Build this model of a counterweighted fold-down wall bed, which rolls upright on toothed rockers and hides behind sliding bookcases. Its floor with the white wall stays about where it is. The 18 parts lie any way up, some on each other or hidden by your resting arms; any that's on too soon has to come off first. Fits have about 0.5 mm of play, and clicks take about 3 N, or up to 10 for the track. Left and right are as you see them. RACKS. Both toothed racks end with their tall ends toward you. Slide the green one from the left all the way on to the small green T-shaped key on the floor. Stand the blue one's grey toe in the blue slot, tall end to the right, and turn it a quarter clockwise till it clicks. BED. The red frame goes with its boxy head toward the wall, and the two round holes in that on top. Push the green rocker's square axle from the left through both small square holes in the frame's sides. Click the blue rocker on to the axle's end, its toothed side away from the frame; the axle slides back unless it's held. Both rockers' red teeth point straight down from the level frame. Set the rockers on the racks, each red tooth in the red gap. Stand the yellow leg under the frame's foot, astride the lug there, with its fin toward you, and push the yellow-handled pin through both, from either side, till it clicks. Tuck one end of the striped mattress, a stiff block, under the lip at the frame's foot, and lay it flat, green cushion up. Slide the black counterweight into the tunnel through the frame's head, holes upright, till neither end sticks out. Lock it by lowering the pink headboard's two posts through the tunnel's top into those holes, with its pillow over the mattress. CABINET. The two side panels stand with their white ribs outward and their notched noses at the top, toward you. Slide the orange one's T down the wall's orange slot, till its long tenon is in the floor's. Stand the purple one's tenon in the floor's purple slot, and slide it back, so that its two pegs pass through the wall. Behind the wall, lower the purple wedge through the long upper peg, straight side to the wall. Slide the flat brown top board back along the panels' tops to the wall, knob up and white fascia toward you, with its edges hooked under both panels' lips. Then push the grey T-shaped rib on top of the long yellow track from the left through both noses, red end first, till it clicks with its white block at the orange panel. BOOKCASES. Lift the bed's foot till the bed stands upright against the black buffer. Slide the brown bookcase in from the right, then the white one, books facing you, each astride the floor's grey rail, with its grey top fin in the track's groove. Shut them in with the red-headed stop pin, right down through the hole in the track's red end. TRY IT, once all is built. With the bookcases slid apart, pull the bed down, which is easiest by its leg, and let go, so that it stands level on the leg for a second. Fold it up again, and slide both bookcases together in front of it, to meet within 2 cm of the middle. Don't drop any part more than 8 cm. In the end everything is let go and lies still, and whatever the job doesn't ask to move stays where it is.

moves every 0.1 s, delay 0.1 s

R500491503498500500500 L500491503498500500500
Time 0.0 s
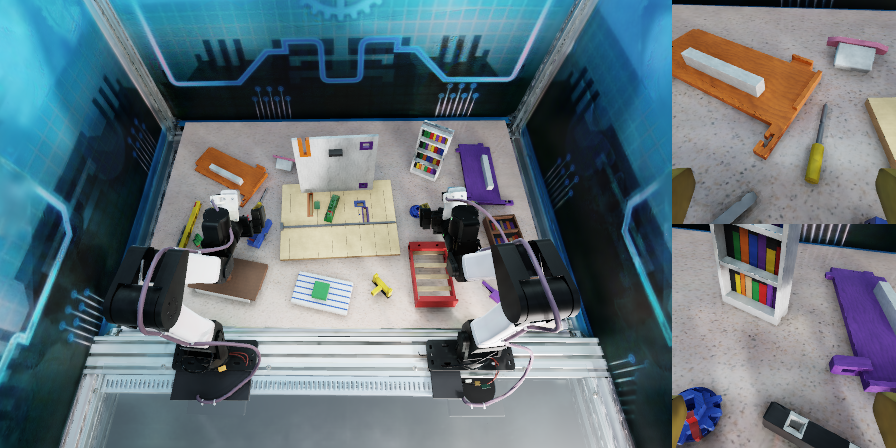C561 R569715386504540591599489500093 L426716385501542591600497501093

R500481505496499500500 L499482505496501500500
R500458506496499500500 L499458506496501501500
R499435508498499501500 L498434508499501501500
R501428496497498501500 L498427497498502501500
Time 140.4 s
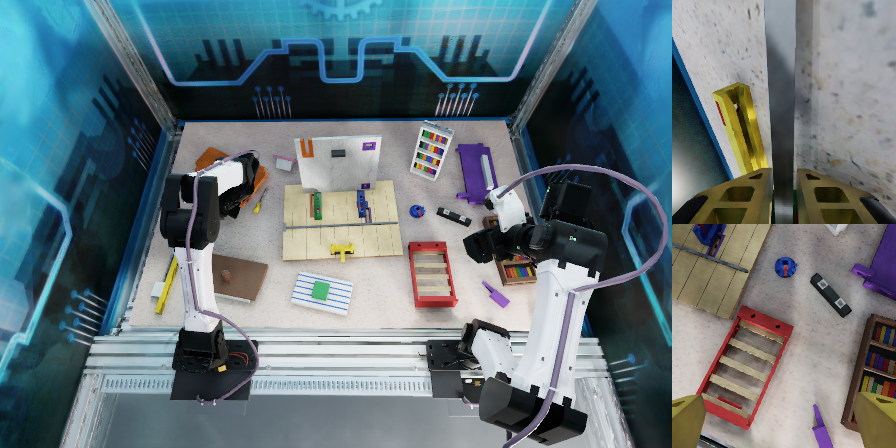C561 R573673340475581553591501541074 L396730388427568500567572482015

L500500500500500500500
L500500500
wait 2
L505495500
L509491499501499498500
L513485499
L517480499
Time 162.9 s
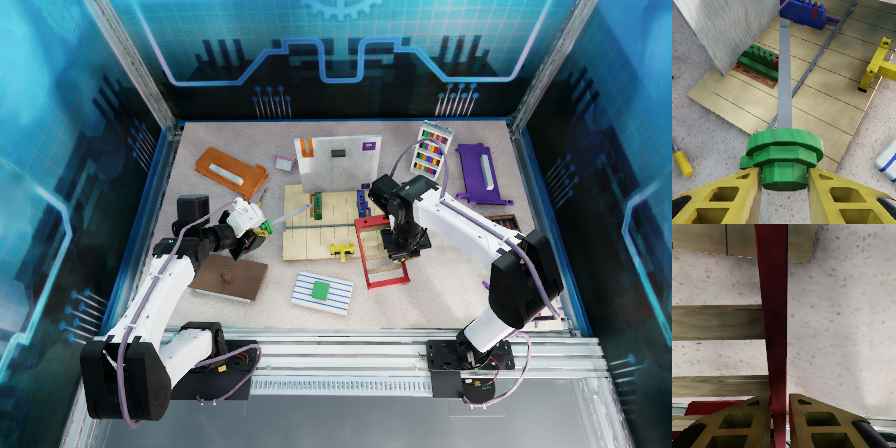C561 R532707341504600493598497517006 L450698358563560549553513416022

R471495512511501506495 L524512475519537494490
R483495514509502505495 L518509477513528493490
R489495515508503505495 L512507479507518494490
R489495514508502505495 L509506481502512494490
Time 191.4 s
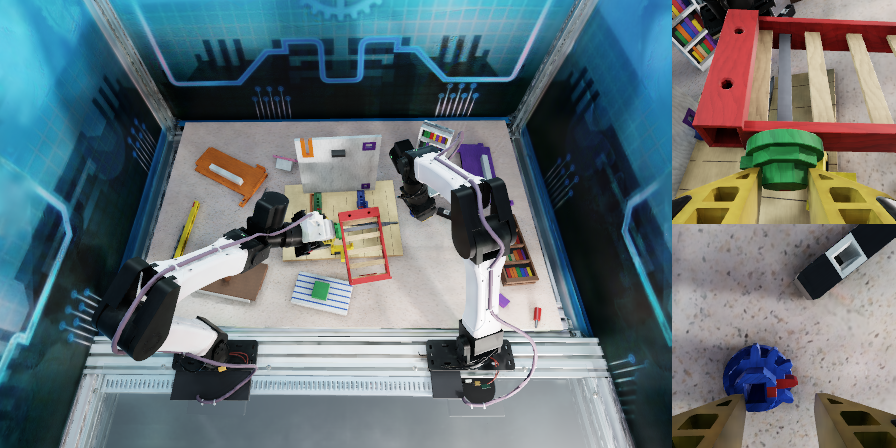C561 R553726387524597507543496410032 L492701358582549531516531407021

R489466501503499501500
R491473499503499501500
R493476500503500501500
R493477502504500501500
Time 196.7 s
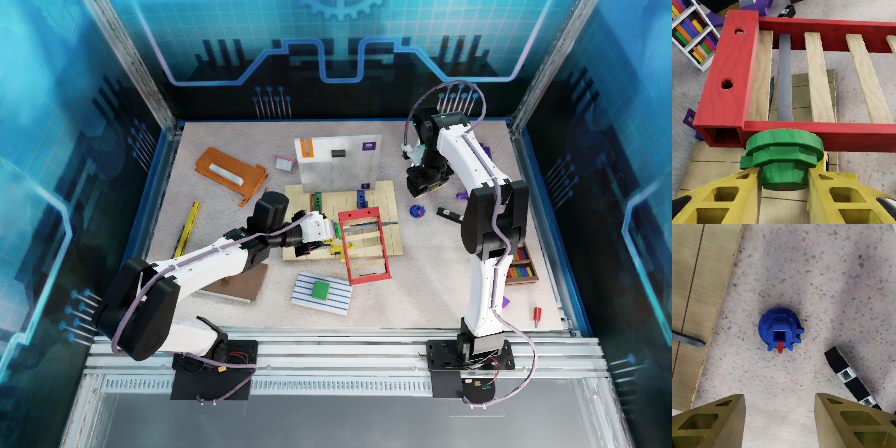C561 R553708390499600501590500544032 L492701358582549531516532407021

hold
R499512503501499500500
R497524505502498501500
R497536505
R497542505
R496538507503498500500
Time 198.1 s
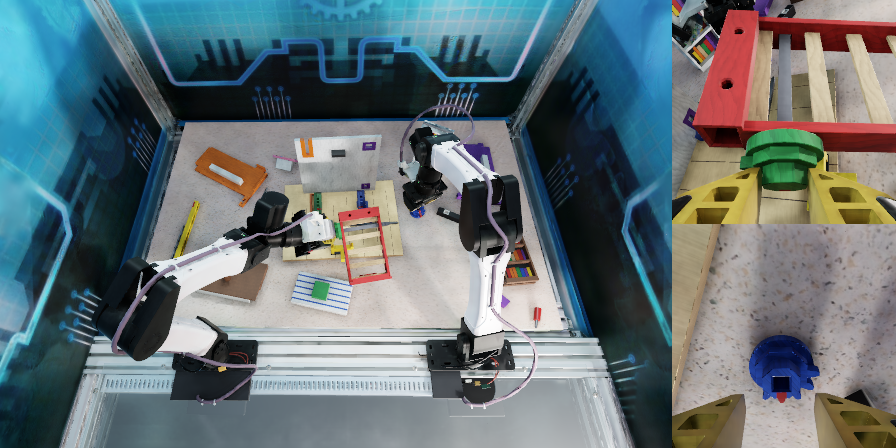C561 R552725390499600500589501545032 L492701358582549531516532407021

R498517500
R498514500
R498511501
R498509502
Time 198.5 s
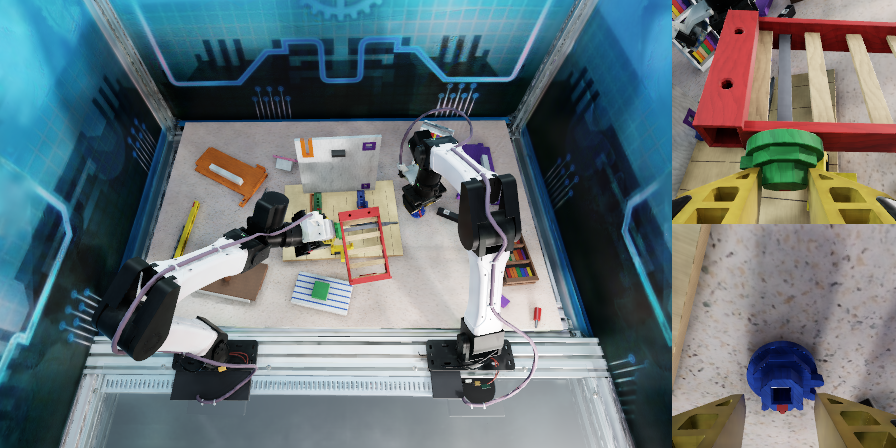C561 R552728389499600499589501545032 L492701358582549531516532407021

R498508502
R498508501
R498508501
R498507501
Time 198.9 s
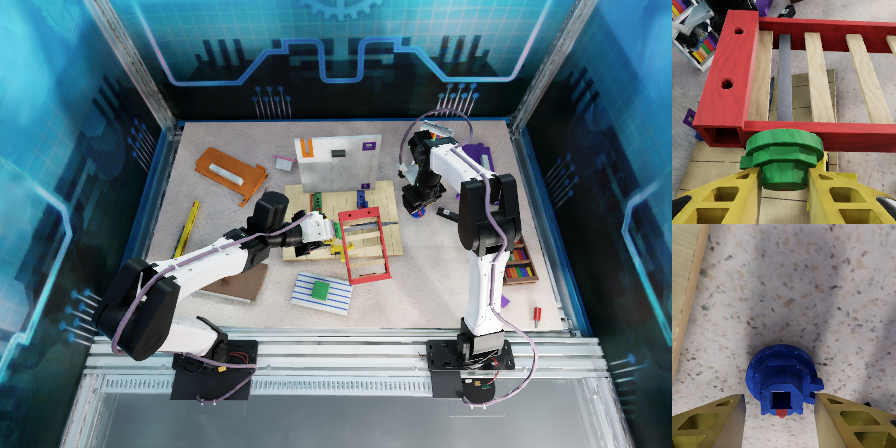C561 R552729390499600499589501545032 L492701358582549531516532407021

R499504501
R499502501
hold
hold
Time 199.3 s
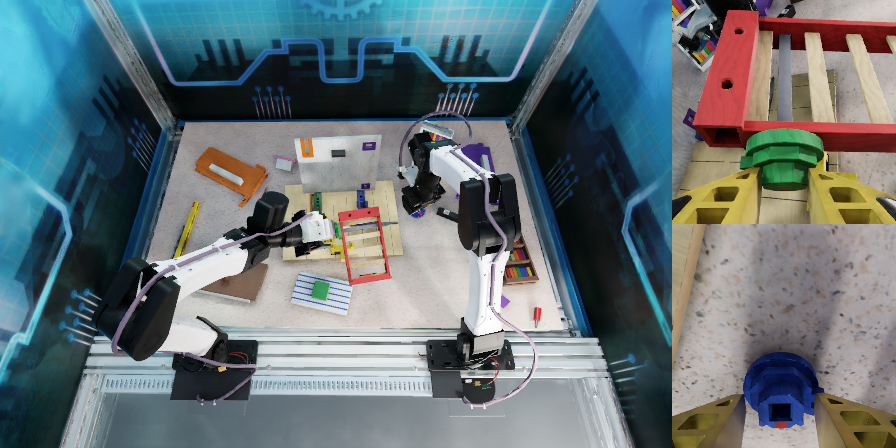C561 R552730390499600501589501545032 L492701358582549531516532407021

hold
hold
R500500499499500499468
R500500499499500500468
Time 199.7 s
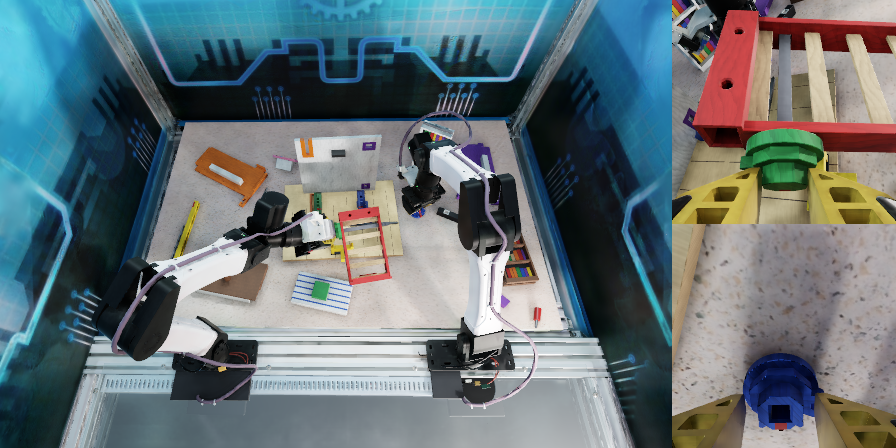C561 R552730390499600501589501545026 L492701358582549531516532407021

R501500499499500500480
R501500499499500500480
R500500499499500500480
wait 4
R500491499 L493501502500505503490
R500482499499500501490 L487503504501509506490
R495473504503500505490 L480503505501513508490
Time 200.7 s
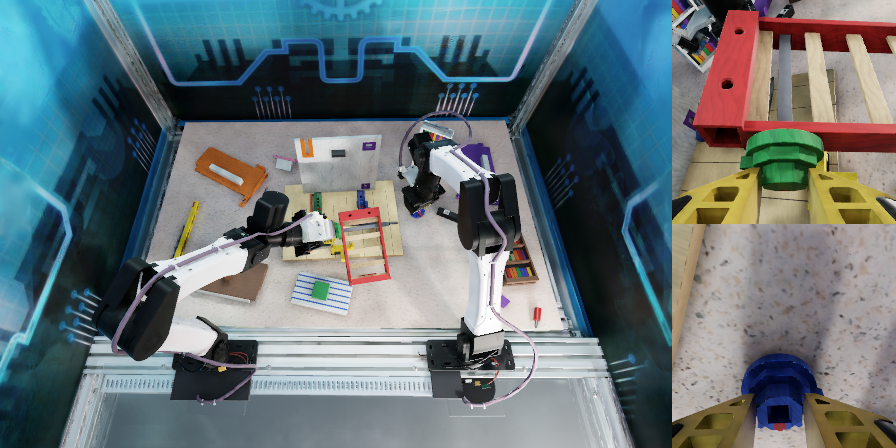C561 R552730390499600500589501545021 L492701358582549530514533407021

R489465509508500509490 L475506504499514508490
R484468512512499513490 L474507497496516507490
R482468515516499515490 L475506492495517505490
R481467518519499516490 L476503488494516503490
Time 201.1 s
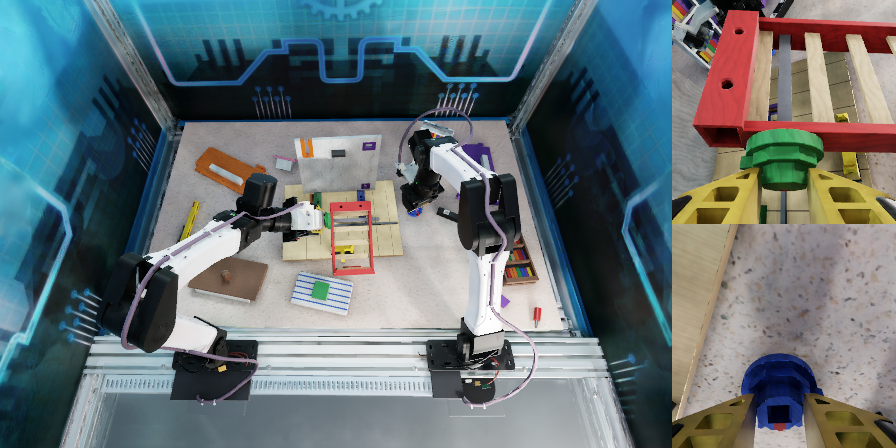C561 R550728390493600500589506545021 L485698364581553526504539408021

R481468520521498517490 L477501486494516501490
R481468522522498517490 L479498484493515498490
R481468523523497517490 L480496484493514496490
R481465523523496517490 L479491484493513494490
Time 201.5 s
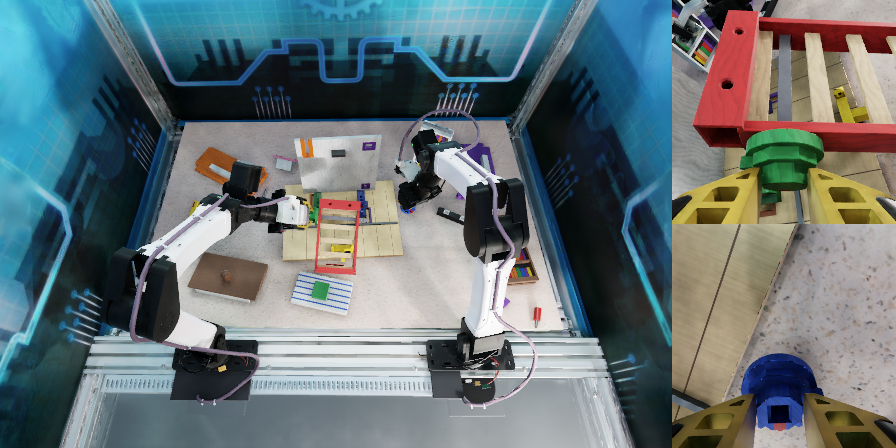C561 R545725391480597510587514547021 L478696366582555518492541409021

R481463523524496517490 L478487484493512492490
R481460522525495517490 L480486485492510492490
R482459521525495517490 L483488484491508491490
R481456521526494517490 L491495482490506493490
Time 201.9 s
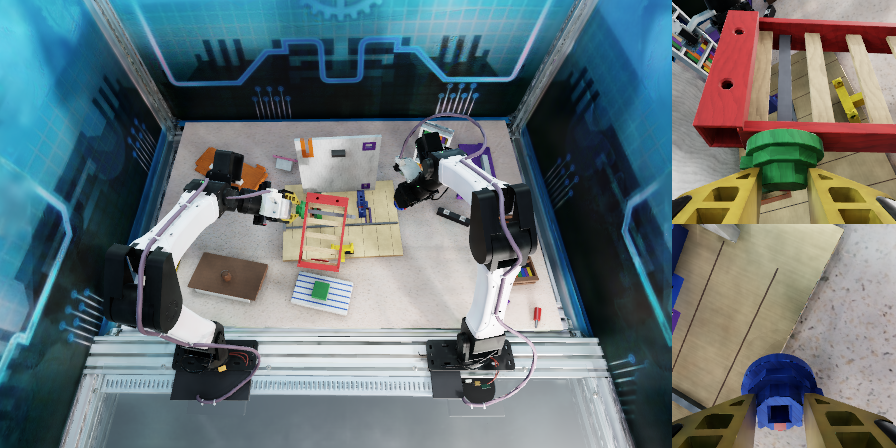C561 R540723393467592520584519550021 L471690368585551513487545412021

R481454520526494517490 L497500481489505494490
R482452518527493517490 L500502482489503495490
R482449516528492517490 L501502485489502495490
R483448514528492517490 L500502486489502495490
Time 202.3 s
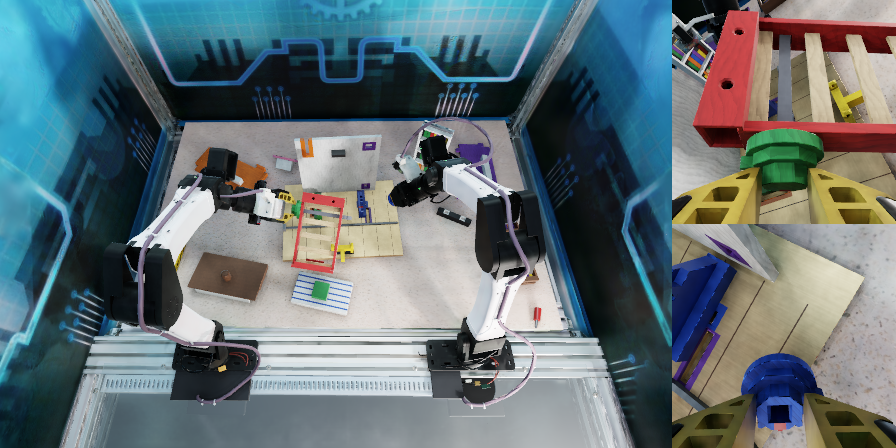C561 R536719394454584529579524556021 L469689367586550511484546413021

R483446513529491516490 L500502487489501496490
R483445511529491516490 L500503488490501496490
R484445509529491515490 L500501491493500498490
R485444506529491515490 L500501494495500498490
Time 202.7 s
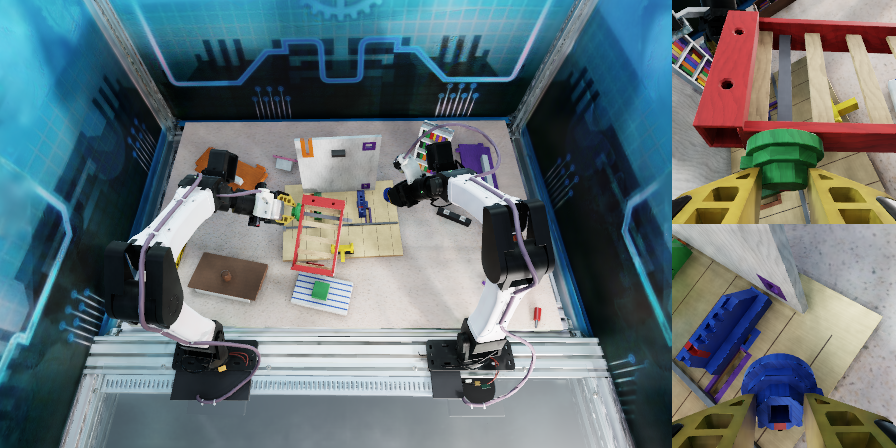C561 R532714393442573537573525564021 L469689365588548507484542410021

R486443504529490514490 L499502496496500499490
R487442501530489514490 L499503498
R487441498531489514490 L499503499
R488440493532488514490
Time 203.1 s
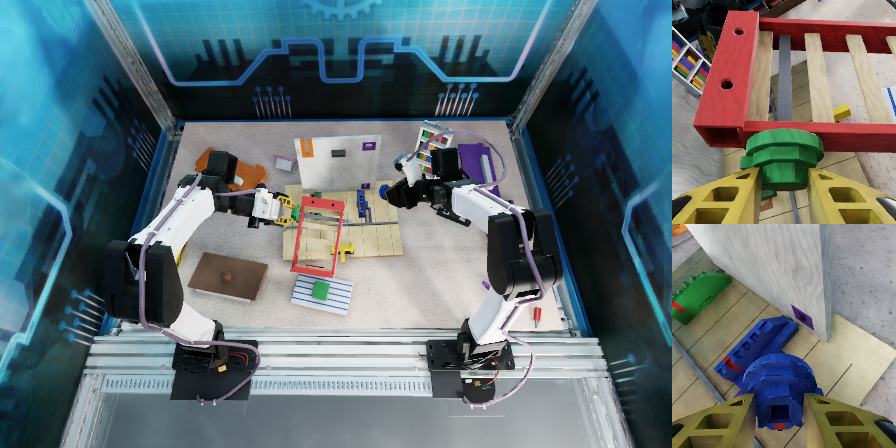C561 R529708391432560542565524572021 L469689364588546505485538409021

R488438489533487514490
R489438487533487514490
R490439485533487513490
R491441483533487512490
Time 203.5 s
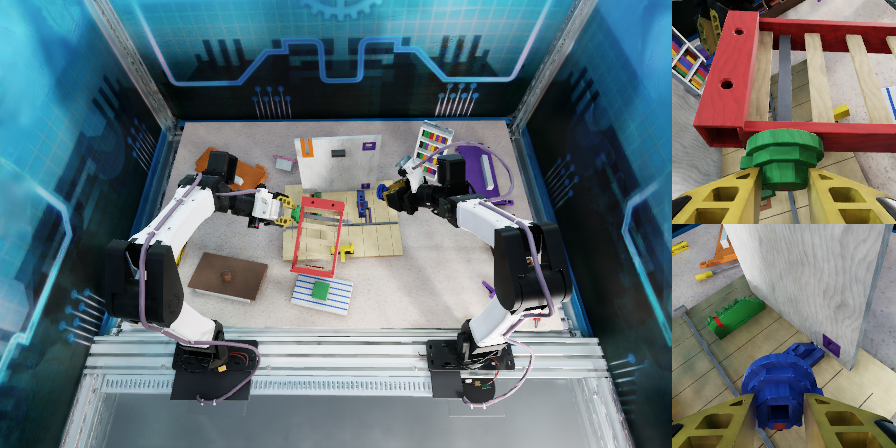C561 R526701386422545543556519581021 L469689364588547505485538409021

R492444481532487511490
R493446479532487510490
R494448477531488509490
R495450475531488509490
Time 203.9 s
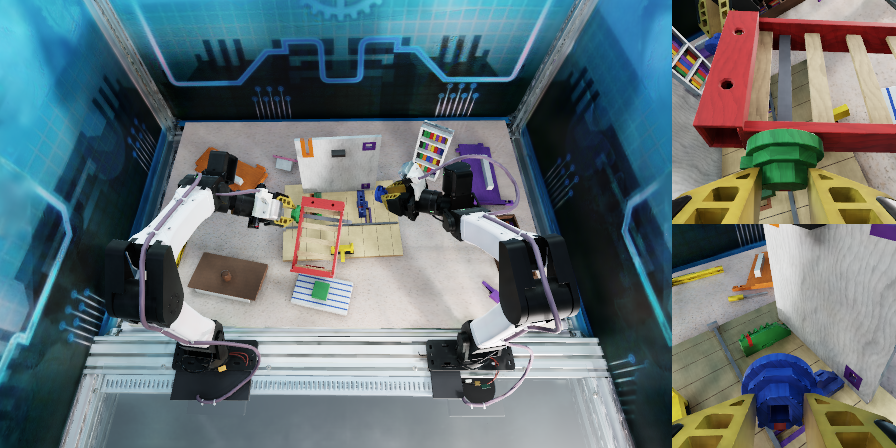C561 R524694380414531541546510588021 L469689364588547505485538409021

R496452473530488508490
R497454472530488507490
R498456470530488507490
R499458468530488506490
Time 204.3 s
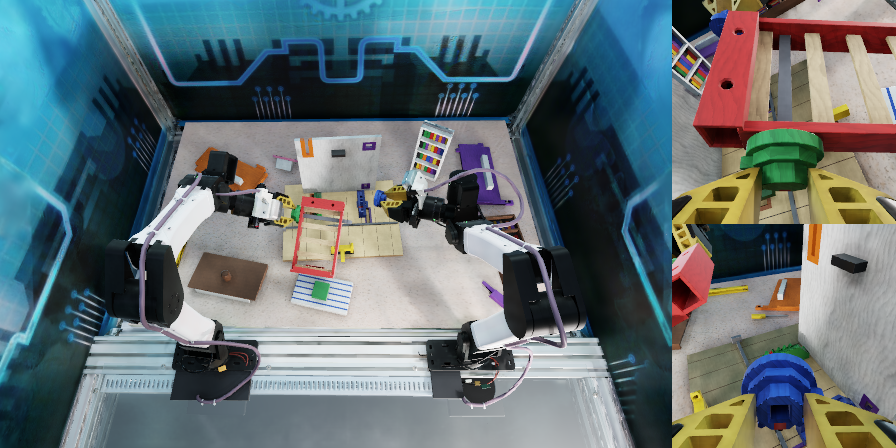C561 R523689373409520536537500593021 L469689364588547505485538409021

R499461465530488506490
R499463462531488505490
R500465459533488505490
R493475463532489505490
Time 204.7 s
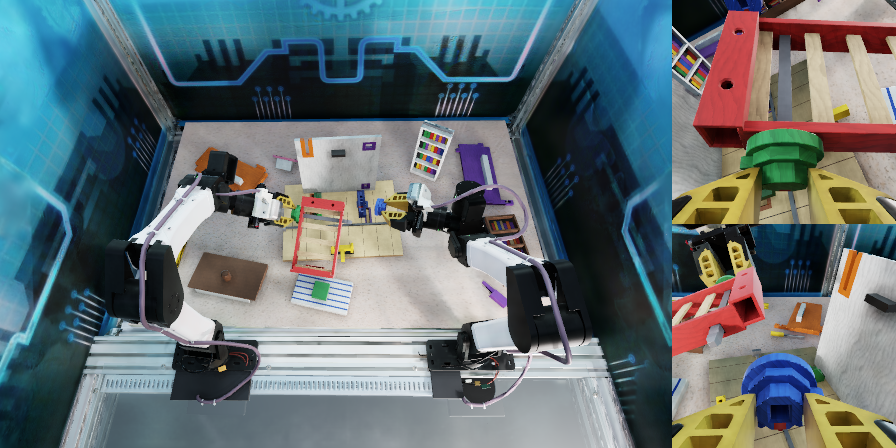C561 R522685363405510529527487595021 L469689364588547505485538409021

R486484468530491504490
R486486478525493503490
R485491488520496503490
R487493497517500503490
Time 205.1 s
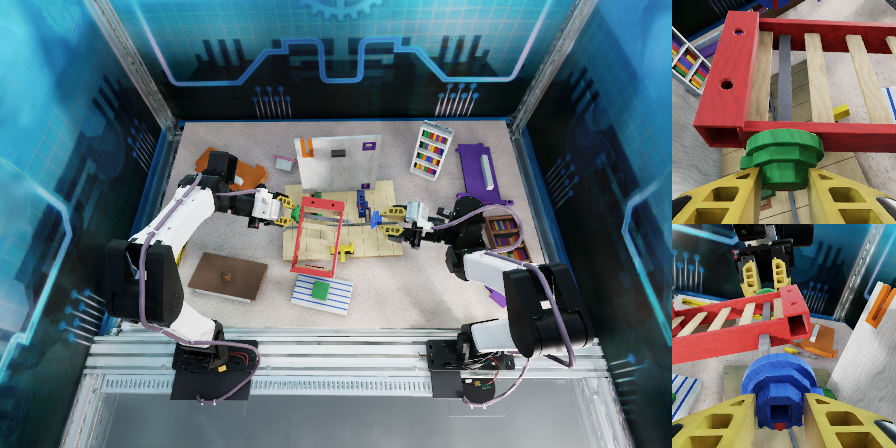C561 R519685356402504521520473594021 L469689364588547505485538409021

R487497499514501503490
R490495500513503503490
R493491501513503503490
R495490499512503503490
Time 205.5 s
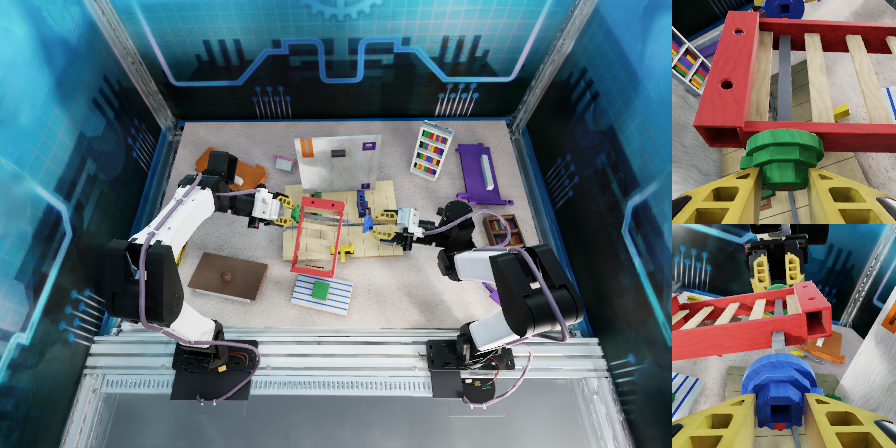C561 R514689355402503518517470594021 L469689364588547505485538409021

R495490498511502502490
R495491498510502502490
R495492498509502502490
R496493498509502502490
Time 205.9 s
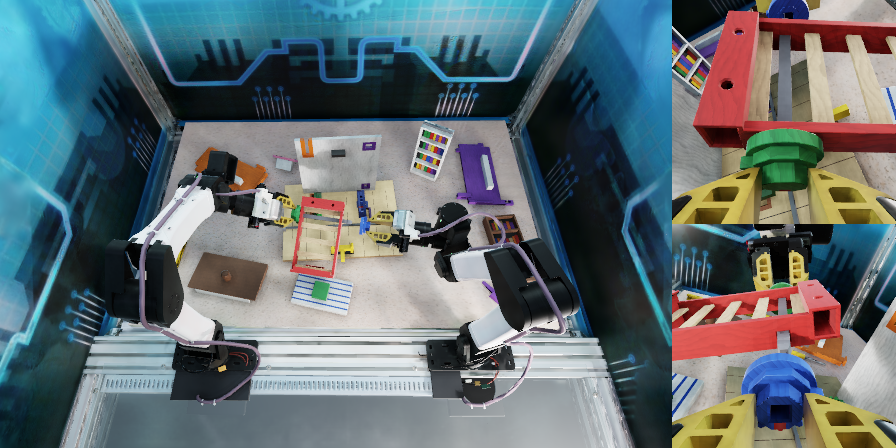C561 R512691355402503518516469594021 L469689364588547505485538409021

R498490499509502502490
R500488499510502503490
R501486499510502503490
R501486499510502503490
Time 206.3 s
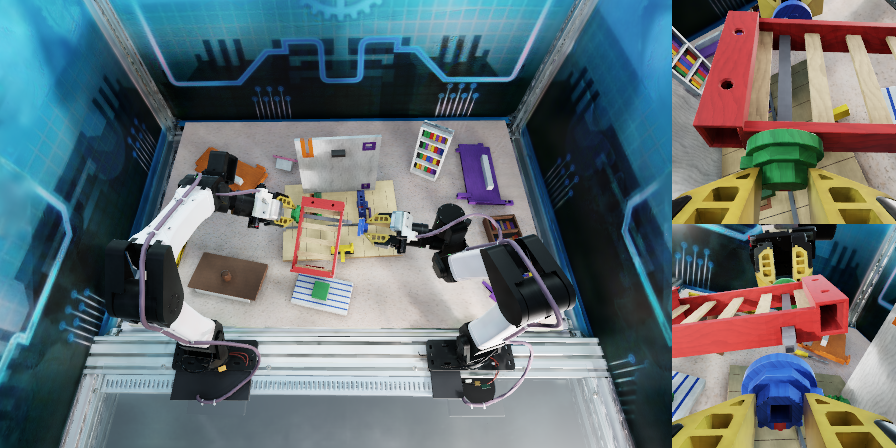C561 R512692354402503518516470594021 L469689364588547505485538409021

R501486498510502502490
R501486498509502502490
R501487499508502502490
R500486499508501502490
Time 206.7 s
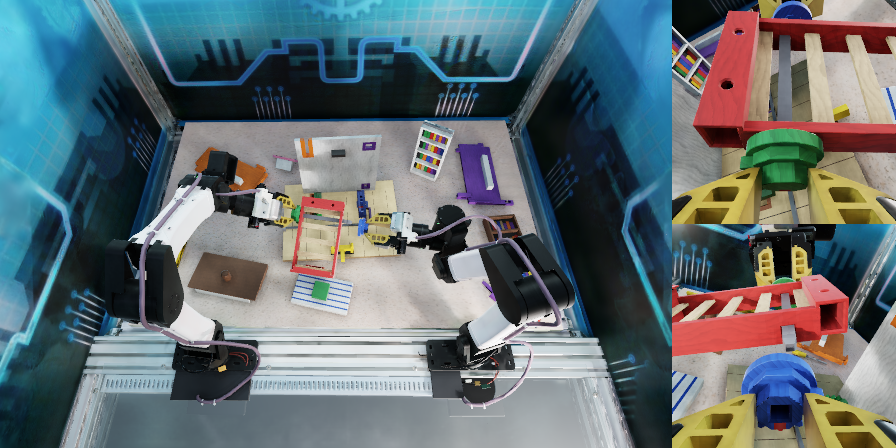C561 R512692354402502518517468593021 L469689364588547505485538409021

R500488499507501502490
R500492499504500501490
R500497500
hold
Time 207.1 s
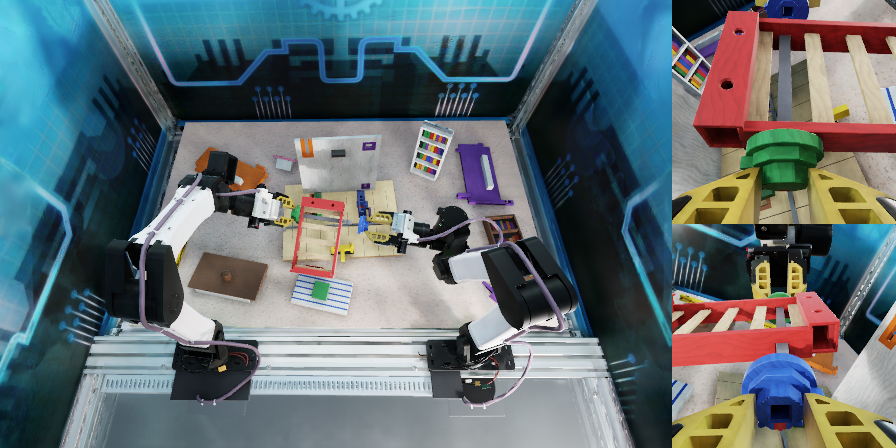C561 R512689354402499519518462591021 L469689363588547505485538409021

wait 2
R497500501
R495500503
R492499504
R491499506500499499490
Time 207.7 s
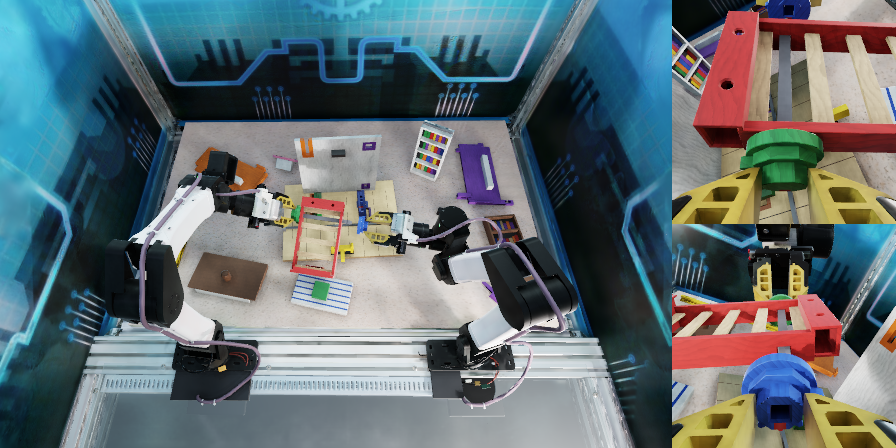C561 R511688354402499519518462591021 L469689363588547505485538409021

R493499507
R496500508
R498503507497501499490
R498504506496501499490
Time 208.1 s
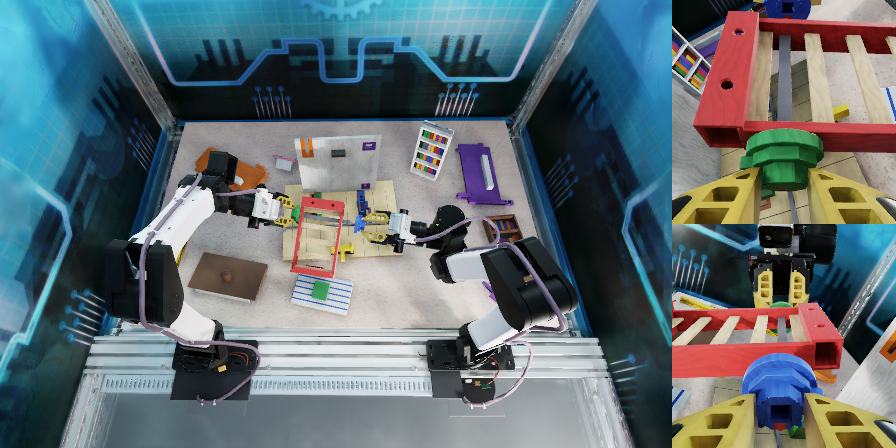C561 R509687354402498518517459590021 L469689363588547505485538409021

R498504506496501499490
R498504506496500499490
R498504505497500499490
R499504504
